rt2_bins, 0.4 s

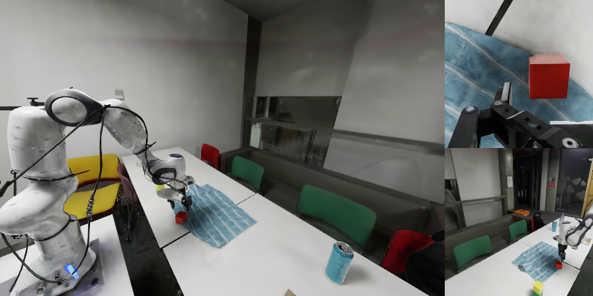R 456 -32 93, -1 0 -100, -53 85 1, 88. Camera 158 -706 708, 64 70 -31, 74 -67 3

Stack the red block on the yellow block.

0 131 131 105 128 128 128 0
